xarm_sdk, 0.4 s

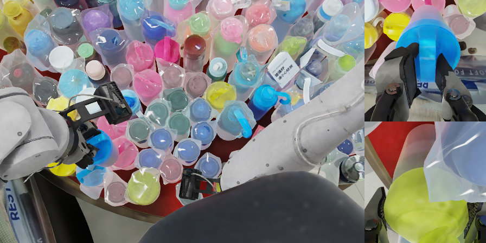R 195 -104 105, 0 0 -100, 90 -44 0, 79. L 350 155 333, 4 -17 -98, -97 -23 0, 14. Camera 194 21 1049, 20 -7 -98, -31 -95 0
right.set_servo_cartesian([195.0, -104.5, 104.9, -179.8, -0.1, 64.0])
right.set_gripper_position(560)
left.set_servo_cartesian([350.2, 155.1, 333.2, 180.0, -10.0, -76.5])
left.set_gripper_position(101)

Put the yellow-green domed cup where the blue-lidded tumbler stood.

right.set_servo_cartesian([194.4, -106.1, 142.3, -179.8, -0.1, 64.0])
right.set_gripper_position(269)
left.set_servo_cartesian([350.0, 154.9, 333.2, 180.0, -10.0, -76.6])
left.set_gripper_position(0)
